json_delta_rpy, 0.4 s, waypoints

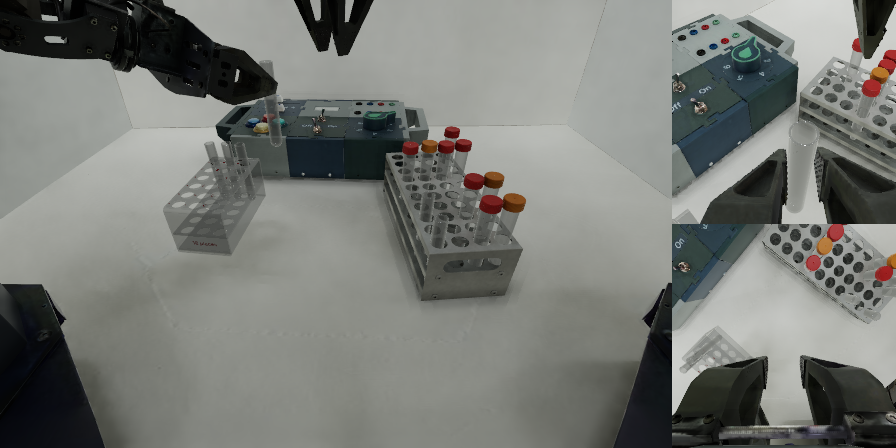R 282 17 253, 0 1 -100, -77 -63 -1, 26. L 286 97 210, 59 -70 -41, -76 -65 0, 14. Camera -117 8 313, 80 2 -60, 1 -100 -2

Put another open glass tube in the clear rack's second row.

{"right": {"position": {"x": -61.2, "y": -107.9, "z": -61.8}, "rotation": {"roll": -0.5, "pitch": 0.2, "yaw": 0.1}, "grip": 0.43}, "left": {"position": {"x": 52.5, "y": 66.5, "z": -22.4}, "rotation": {"roll": 0.8, "pitch": 0.9, "yaw": -3.4}, "grip": 0.00}}
